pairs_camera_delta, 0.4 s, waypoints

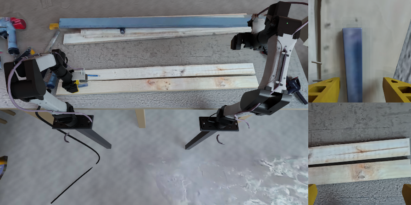R 417 -259 785, -1 -10 100, 100 3 1, 94. L -449 -93 1003, 17 44 88, 21 86 -47, 46. Camera 924, 2 -39 -92

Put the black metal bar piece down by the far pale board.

R: position x=+0 y=+0 z=+0 | L: position x=-4 y=-44 z=-65 rotation rx=+6.9 ry=-1.2 rz=+0.3 grip=+1
